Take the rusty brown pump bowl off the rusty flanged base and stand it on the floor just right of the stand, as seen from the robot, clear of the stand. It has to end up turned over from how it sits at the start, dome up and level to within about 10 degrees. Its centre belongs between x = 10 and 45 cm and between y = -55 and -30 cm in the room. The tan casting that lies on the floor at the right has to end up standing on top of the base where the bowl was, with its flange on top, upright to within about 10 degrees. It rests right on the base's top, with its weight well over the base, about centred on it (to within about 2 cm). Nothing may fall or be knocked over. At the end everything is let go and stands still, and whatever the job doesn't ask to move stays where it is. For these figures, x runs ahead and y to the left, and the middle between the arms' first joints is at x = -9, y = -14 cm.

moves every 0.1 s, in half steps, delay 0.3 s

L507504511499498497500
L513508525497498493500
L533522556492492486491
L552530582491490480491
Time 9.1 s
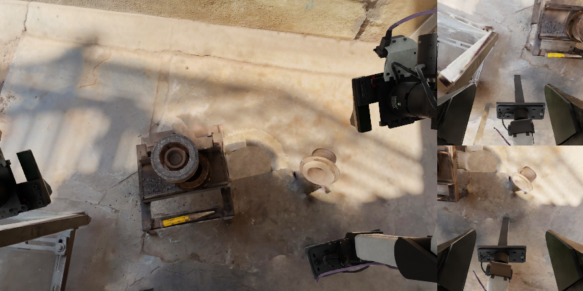C573 R576666317488589544597501523087 L404665278489588546597500523087

L581542605487484475485
L597550613484476473491
L612558611483472475486
L619566601482468477491
L627570584479468480487
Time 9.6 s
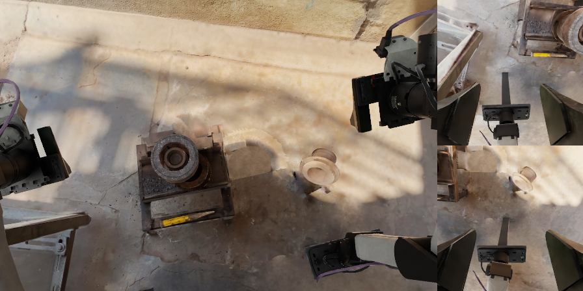C573 R576666317488589544597501523087 L416674294499592538596490525070

L630570579482466484492
L636574566481466488492
L637580556480466490500
L639586542481468493500
L639590535480468494500
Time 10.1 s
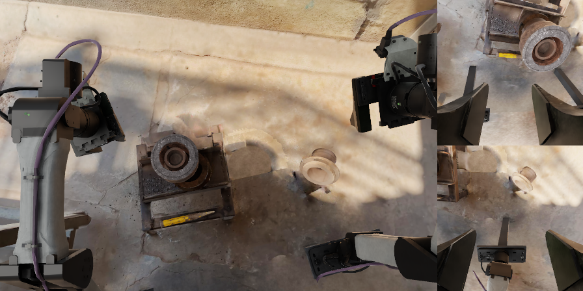C573 R576666317488589544597501523087 L443690312507597524591484539054

L625584522482470498500
L614576515483472501500
L581556503487476501500
L554540501491480504500
L520522494492484505500
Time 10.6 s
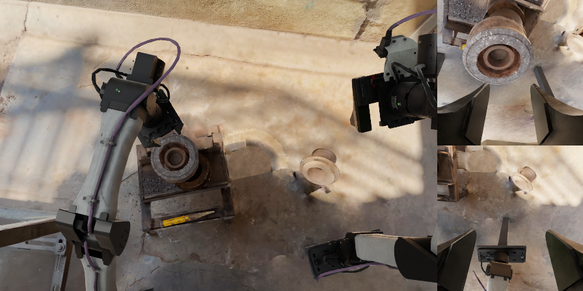C573 R576666317488589544597501523087 L471708319507599513585487552052

L504510498495488504500
L495508497495492504500
L495506497495494504500
L496506495495496504500
L494508494495498504500
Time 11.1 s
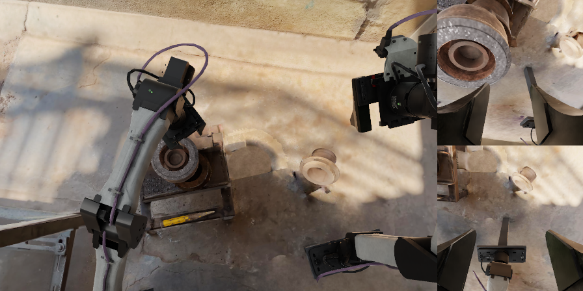C573 R576666317488589544597501523087 L479712319507599511581488557052

L494510491495498504500
L494510491493498503500
L494510491492498505500
L494508491495498504500
L494508494495498504500
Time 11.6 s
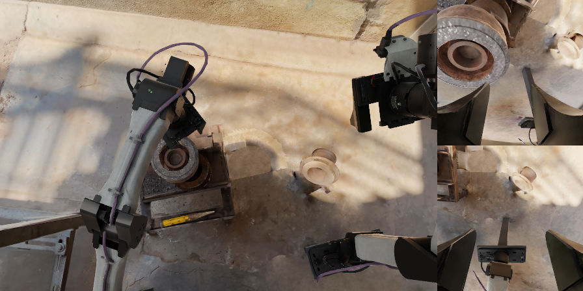C573 R576666317488589544597501523087 L479712319507599512581488558052

L494510491495498504500
L494508491495498504500
L494508491495498504500
L494506491495498504500
L493506493495498504500
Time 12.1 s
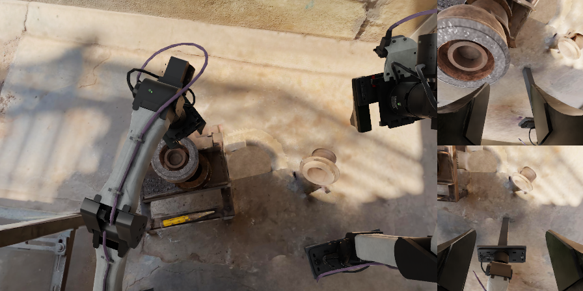C573 R576666317488589544597501523087 L479712319506599511581488558052

L493506493495498504500
L493506493495498504500
L494506494
L494506494
L494506494
L494506494
L494506494
L494504494
L497504493
L497504493
L497504493
L495504492
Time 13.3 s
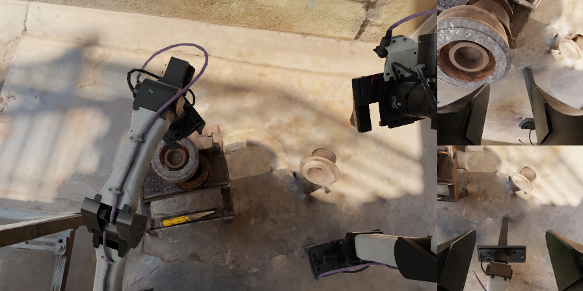C573 R576666317488589544597501523087 L479712320506599512580489558052

L496520491491500504500
L497536489488500504500
L497562489481500507500
L496578488478500509500
L496564488481500507500
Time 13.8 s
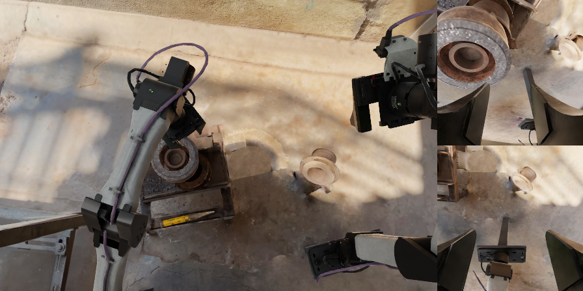C573 R576666317488589544597501523087 L479713320505599511580490559052

L496554488484498507500
L497538489490498505500
L500534493491500504486
L501538494491500504486
L503538495493500503485
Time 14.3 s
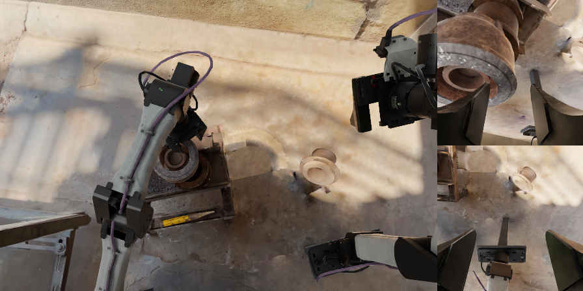C573 R576666317488589544597501523087 L478724319502600502580497560052

L506530499496500502494
L506526501
L508532503
L510538504
L510542504
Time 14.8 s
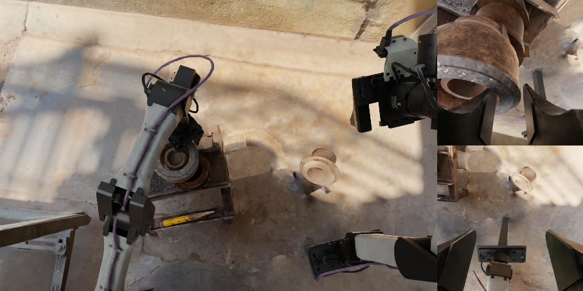C573 R576666317488589544597501523087 L478728318500600498580501560033

L509538508
L510540511
L510544511
L510548511
L512546510
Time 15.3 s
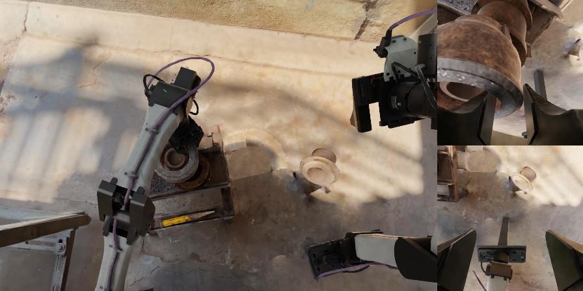C573 R576666317488589544597501523087 L478730318499600497580503560033

L510546511
L510546511
L510546511
L510546511501504498468
L510546511501504498468
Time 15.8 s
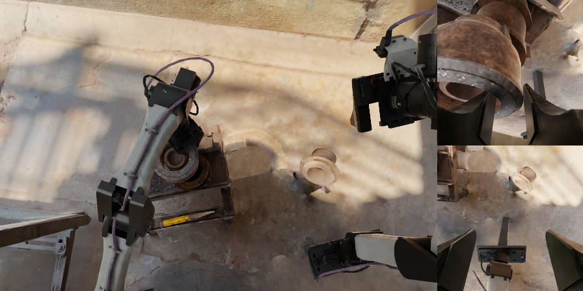C573 R576666317488589544597501523087 L478730318499600497579502561033

L511546512502506497473
L511546512502504497474
L511546512502504497473
L511546512
L511546512
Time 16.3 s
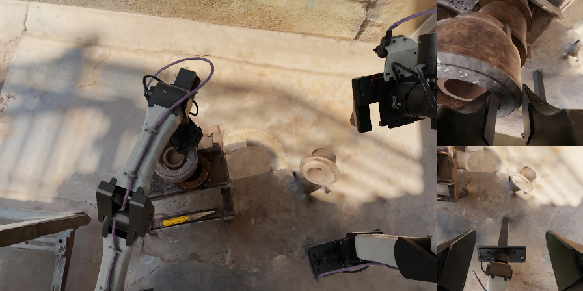C573 R576666317488589544597501523087 L478730317499600497579503561028

L511546512
L511546512
L511546512
L511546512
L511546512
L511546512
L515546514501504498514
L516546515
L516546515
L514538511501504498492
L512538510501504498490
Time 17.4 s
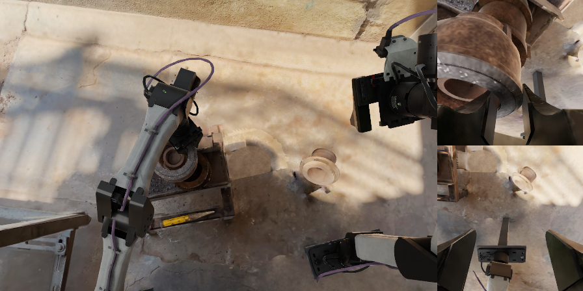C573 R576666317488589544597501523087 L478731318499600498579502561040

L514538511501504498493
L515538514502504497467
L514538511503504495468
L515538514504504493473
L516538515504504493473
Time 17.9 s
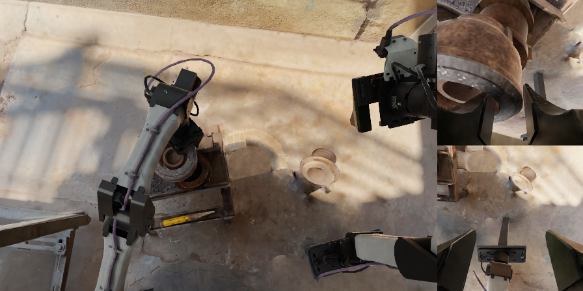C573 R576666317488589544597501523087 L477731317497600496579505561029

L516538515503504495473
L515538514503504495490
L515538514503504495490
L516538515503504495490
L516538515503504495490
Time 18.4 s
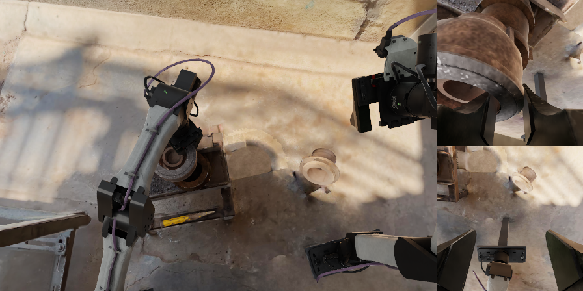C573 R576666317488589544597501523087 L477731317497600496579504561029

L516538515503504495490
L513528513503504495490
L511520509502502497490
L507494504
L503470499
L498440496507500493490
L493412493510500488490
L494398491513500482490
L493384489518500478490
L491374487522500476490
L493364489523502474490
L496356488526504474490
L501348484525504471490
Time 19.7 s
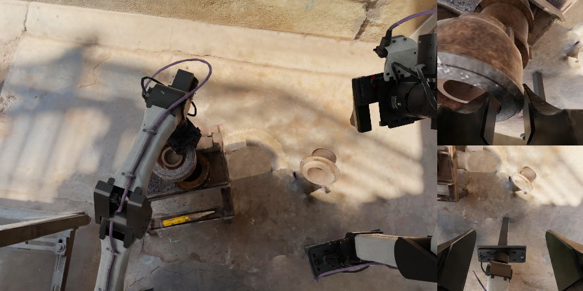C573 R576666317488589544597501523087 L476730317500600498578501563029

L507340481530504467490
L514334481532504464490
L522326481536506459490
L530322483538506455490
R495502508502502504500 L539320491538508451490
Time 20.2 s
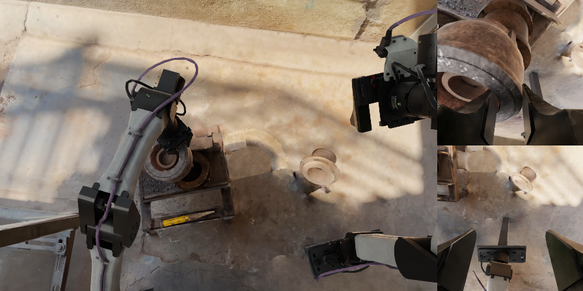C573 R576666317488589544597501523087 L471727317504600504578494563029

R488502516502502508500 L544316497542510448490
R472506537507506519500 L547308501546512446490
R456510555508508529500 L547302504550514444490
R436514576509510541492 L553288510554518437490
R424512591511512550492 L559276516557520432490
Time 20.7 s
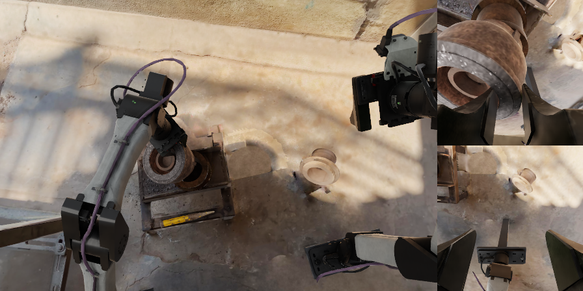C573 R576665319487588546598502522087 L471722316515598510577483562029

R413508597512510557490 L562262518562524428490
R406502597514508561495 L565250517565528423490
R402494592513506562493 L569240515571532422490
R401490586512504564495 L570230509572534420490
R401484582509500565492 L569224503573536421490
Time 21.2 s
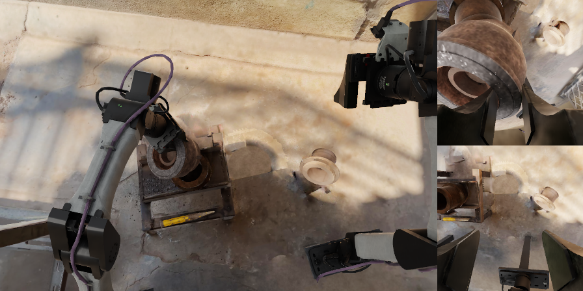C573 R566669333471580553596525515076 L473715319532593518575464556029

R403482576508498566495 L568218498576536420490
R404480567506494565492 L567216495576536420490
R404478558503490566495 L564214493576536420490
R405474549502486565492 L563212490577536419490
R410472542500482564494 L560208488577538419490
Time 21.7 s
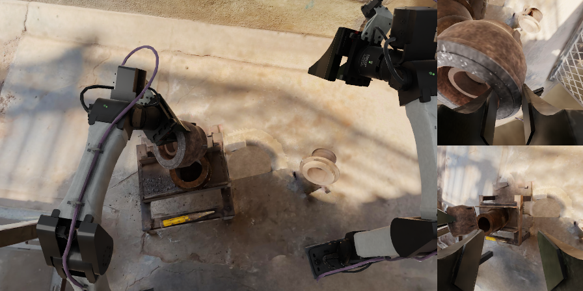C573 R552670347448563558582556513065 L476707322550583525570444546029

R413474530497478562491 L557204481578538417490
R416472521495476561494 L554198477579540415490
R422474508492472558492 L553196472581542416490
R426476498490468557495 L550192465581542416490
R433478486489462555493 L547186456581546416490
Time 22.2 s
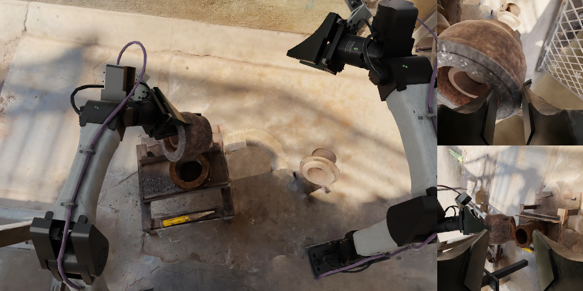C573 R538668356427542553557581515052 L477702326563572530561431538029

R438482478487460551500 L542182448581548416490
R446488466486456545500 L537176441584552416490
R453492459485452543500 L533174433585556417490
R462498448482448536500 L528174425588558421490
R469506440480446532500 L522176417588562423490
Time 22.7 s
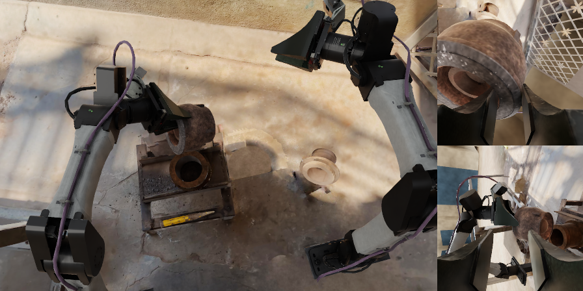C573 R528667356410521537528595514044 L478699330574559534549419533029

R478514430479444527500 L513184419589562426475
R482522423479442522500 L514182421592564428475
R483530426482446514500 L516190430593562431475
R481534429483450508500 L516204432590560436490
R471536441488462504500 L513232430583560443490
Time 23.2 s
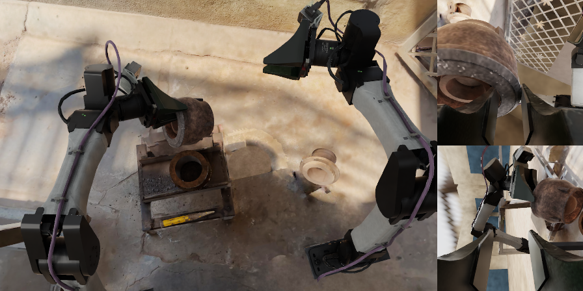C573 R523670347401505510505600506044 L477693334584539538531408525027

R460538451492470502500 L510260431577558449490
R455542467493480500500 L504288429571556455490
R453540477494488501500 L500316429568552460490
R465534485494494501500 L495338429562548468490
R472528492 L494352427561542474490
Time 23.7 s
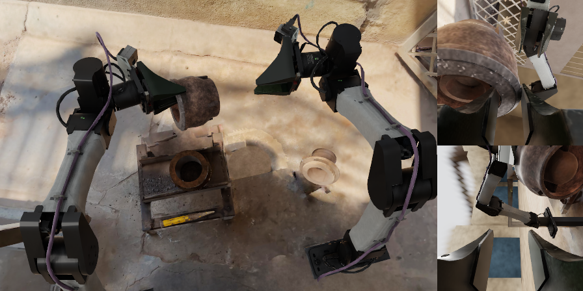C573 R516675338401501489501600501044 L479679338591514539510401514027

R482518498 L493350425562538480490
R489514503 L491342424563532486490
R491516504 L492336422566528492490
R491516504492502497500 L493332425567522495490
R491518504492502497500 L494334430565516498490
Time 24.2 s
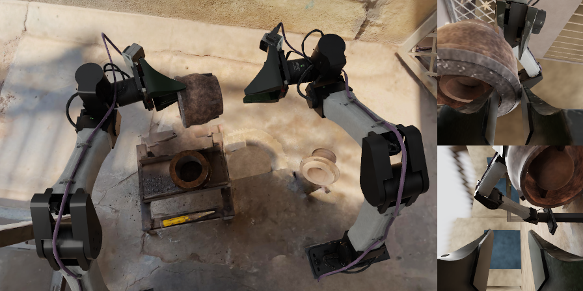C573 R512678335401500485500600502044 L479680339595501530496401515027

R492518505492502497500 L493340439560512498490
R493516503492500497500 L494344446559508497490
R492518502492500497500 L493344451557504496490
R492516502490500496500 L493346455557502496490
R492516502490500496500 L493350458554500496490
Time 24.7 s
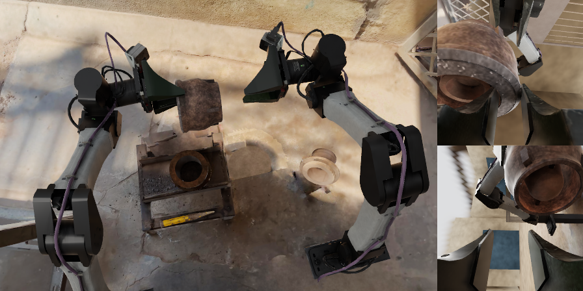C573 R512678335401500485499600502044 L479678335598498521496401511027

R492516502490500496500 L492352460553500495490
R492512502492500497500 L494352461552500497490
R492510502494500499500 L494352461552498497490
R492510502494500499500 L493352462552498497490
R492510502494500499500 L493352462552498497490
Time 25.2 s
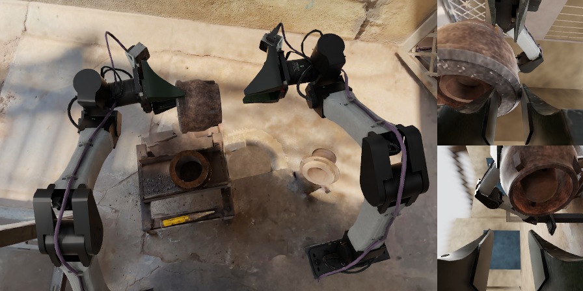C573 R512678335401500485500600501044 L479678334598497519496400509027

R492510502494500499500 L493352462552498497490
R483510504491502499500 L495368466547498497490
R473510505491502499500 L498382470544498497490
R455508505488506500500 L499392471542498498490
R442504506488508500500 L500400474539500498490
R435500506490508501500 L500394474542500498490
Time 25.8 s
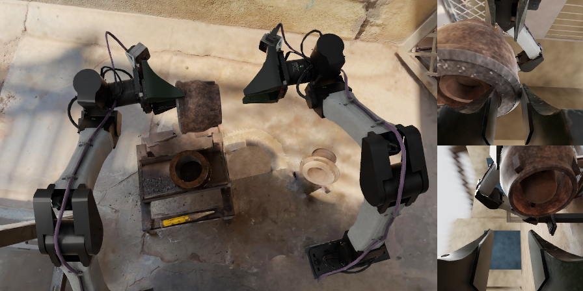C573 R511679335401500485500600500044 L479678334598498519496400509027

R434498508492508502500 L500386474542500498490
R437496510496508502500 L500380474543500496490
R440492512501508503500 L501374472544500497490
R446488511502506504491 L501372472544500497490
R450488511502504504491 L499372471544500497490
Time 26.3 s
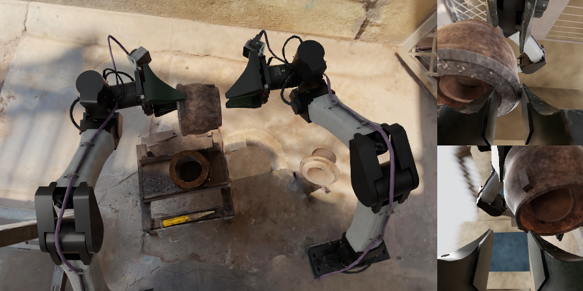C573 R500680333401500486501600493044 L479681334598498519496401511027

R453490511501504503492 L498372473544500497490
R454486509 L498372473544500497490
R464486508 L501372472544500497490
R468486506 L501372472544500497490
R477486507 L504378472543500496490
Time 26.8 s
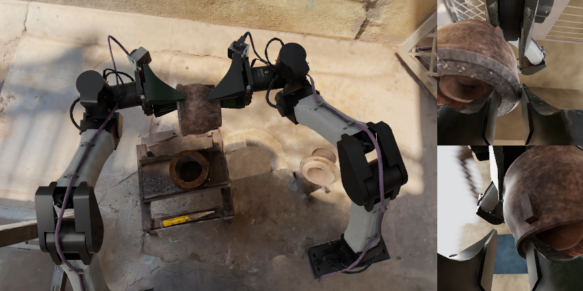C573 R491680334401499488500600493033 L478681334598499519496401511027

R481486507 L505384473542500498490
R483486508503502502468 L505384473542500498490
R484484507503502502468 L505384473542500498490
R485474505506502506483 L506384471542502498490
R486468503506502506485 L509382470543502499490
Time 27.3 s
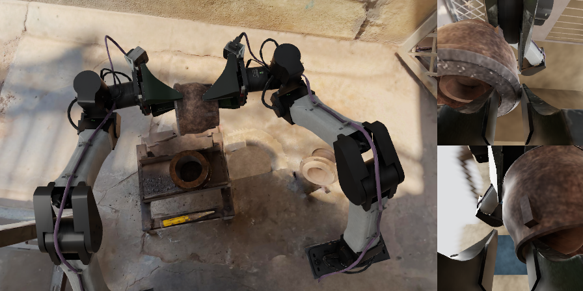C573 R489682334401500488501600491018 L477681334598498520496401511027

R486468503506502506485 L509382470543502499490
R486468503506502506485 L509380470543502499490
R486468503506502506490 L509380470543502499490
R486468503506502506490 L509380470544502497490
R488468504506502506490 L509380470544502497490
R488470504507502504490 L510380469544502497490
R489472503507502504490 L510382469546502498490
R492472502507502504490 L513384468546504498490
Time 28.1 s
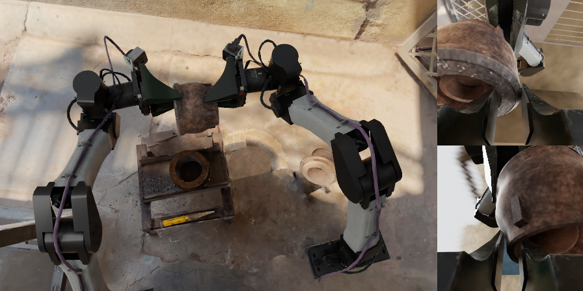C573 R489682334401500487501600490016 L477682335598499521496401512027

R492474502507502504490 L513384468545504500490
R492474502507502504490 L513384468545504500490
R493464500510502506490 L511404471538504500490
R494452499515502510490 L507426474531506500490
R495442497519500512490 L504438474526506500490
R498430496522500514490 L502452475521508501490
R499424494525500516490 L503458476519508500490
R501420494528500515490 L502464478518508502490
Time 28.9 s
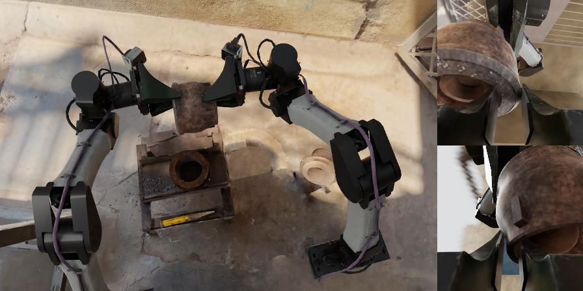C573 R488682334401500488501600491016 L476681335598498521496401512027

R503416492530500516490 L502464478518508502514
R503414492530498516490 L504462479518508502511
R504412490532498517490 L498478477513506501509
R506414490530498516488 L493492477509504501500
R506414490530498516488 L480504476503500499500
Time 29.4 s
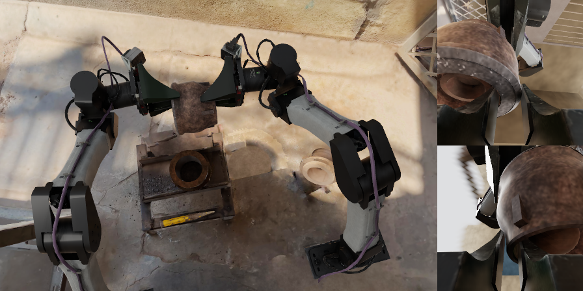C573 R487681334401499489500600492014 L476682335598499521496401514039

R507412488530498516488 L469510474500498500500
R511408490532498517490 L450504474500494500500
R514400490535498520490 L432498474500488500500
R519394496539498520490 L414482467503484499500
R526390500545498519490 L406464462507482500500
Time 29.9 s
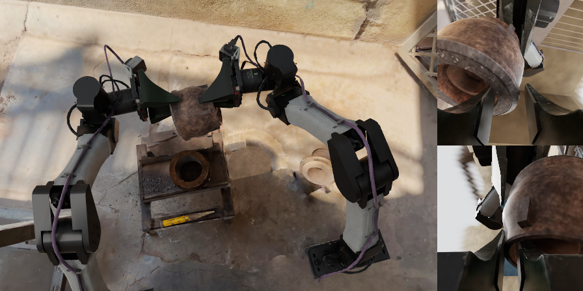C573 R486684334401501488502599488013 L473688333597500523495403522037

R538404515550500515490 L427444480517480506500
R548414528552500511490 L451434500526480512500
R563430542553502505490 L465424523532470520511
R579438554556502502490 L460420541536460530511
R592448553555500499490 L444418548537452540516
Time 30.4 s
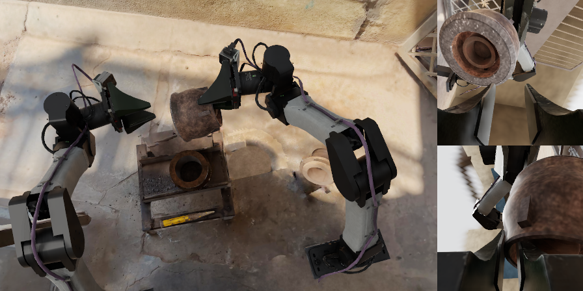C573 R487689335401505490506599488013 L456689332593502538491404526037

R597454545550496499490 L429418545536448548509
R598458524544488497490 L421430528529450556513
R598456502538480500490 L419444515523452562508
R600446480529474502490 L421458495517458567512
R598436465524470508490 L418464479512462571508
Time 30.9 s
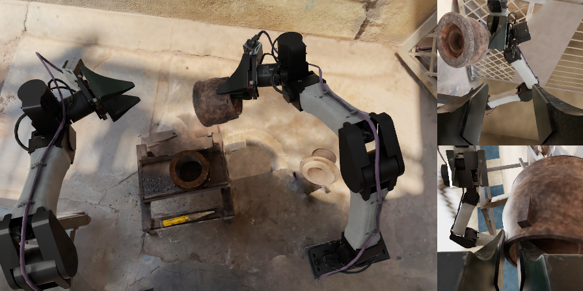C573 R501703350403525507524597494013 L447679341577513562507401511058

R593426450516466512490 L417466460507470575512
R587420444510466518490 L415464444503474578508
R567428445506468520490 L418466425498482579512
R545440451502472523490 L418468408493486578508
R515468462500476519490 L423470390488494580507
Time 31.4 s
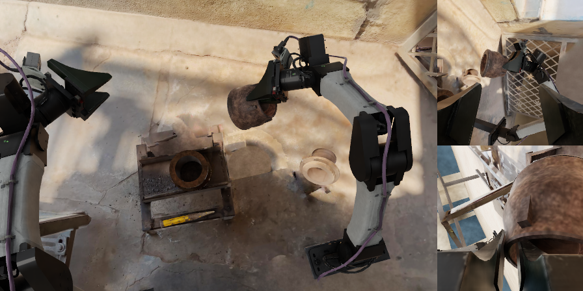C573 R523721350415553507553585496013 L432676339550537578542411516077

R492492479498482515490 L425472375483498579500
R477512488497486512490 L430470359477504578500
R470524495497490508490 L435470348474508576500
R466532502501492506490 L441468338469514572500
R467538508502496504490 L447470329465518570500
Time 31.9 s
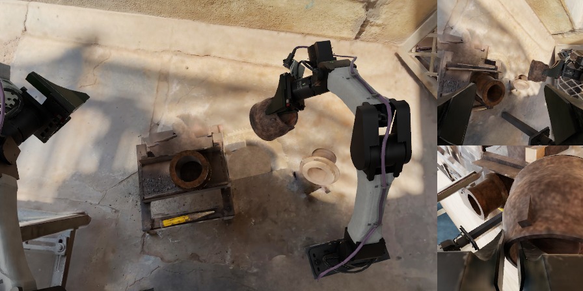C573 R534741347429570499571571500013 L417674322523563574575440528087

R474544507503498499490 L455468323461522565500
R482554505502502497490 L460468319460524560500
R489558503503502492490 L470468342465522549500
R492564497501502491490 L478472366470520540500
R493558493499502494490 L487478412481516526500
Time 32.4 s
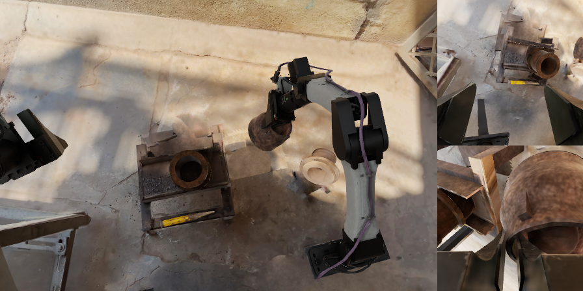C573 R535768346447585498585553504012 L407669295499582557593480530087

R492554490497502498490 L494484446491512518500
R490534494495502504490 L496484469498508511500
R487516499496502510490 L498482480505506508500
R483490508498500515490 L501480484506504506500
R479470515498500518490 L501478487506504506500
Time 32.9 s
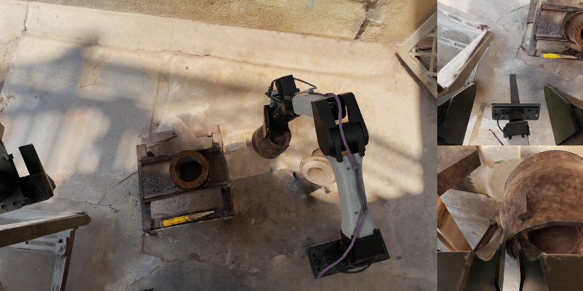C573 R538793344463593500593537505012 L404668280491589544597497524087

R476452523500500519490 L501478487507502504500
R473442523500500519490 L502478489508502505500
R476438520497500519490 L502480489508504505500
R478438512496498518490 L502480489508504505500
R480440506494498517490 L502480489508504505500
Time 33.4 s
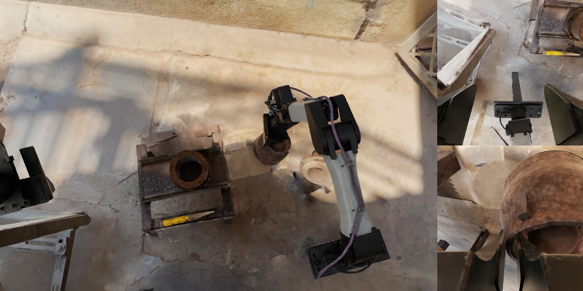C573 R539801343465594501593535504012 L404668279491590543597498524087

R480442502493498519490 L502480489508504505500
R480442502493498519490 L502480489508504505500
R480442502491498518490 L503482492507502504500
R480442502491498518490 L500488496
R480442502493498519490
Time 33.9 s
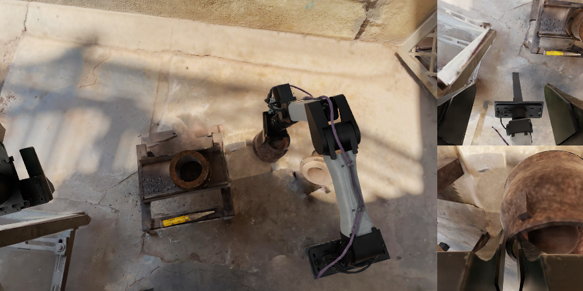C573 R538800344464593502593536504012 L404667279490589544597499523087

R480442502493498519490
R480442502491498518490
R480442502491498518490
R480442502491498518490
R480442502491498518490
R481442500491498518490
R481444497491498518490
R482446496492498516490
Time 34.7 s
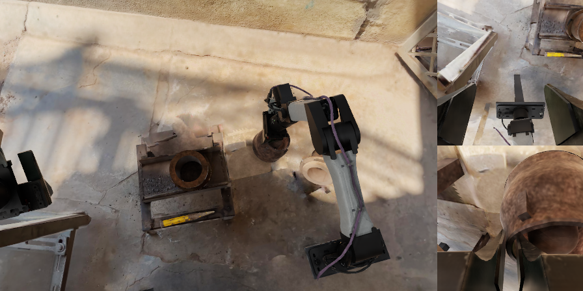C573 R538800344464593502593536504012 L405665278489588546597500523087

R483448494492498516490
R484448495492498516490
R484448495492498516490
R484448495492498516490
R483448494492498516490
R483448494492498516490
R483450494493498515490
R483450497493498515490
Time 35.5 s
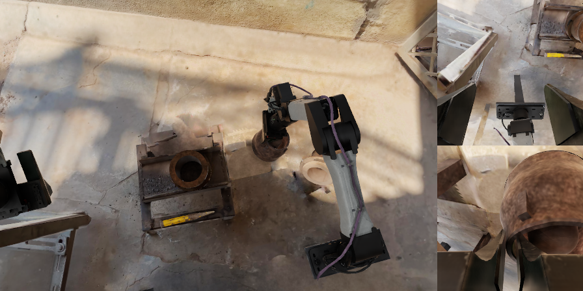C573 R538800345463593502593537504012 L404665278489588546597500523087

R484450499494498513490
R486450500494498513490
R486462500494498513490
R483472504494498513490
R482482505494498513490
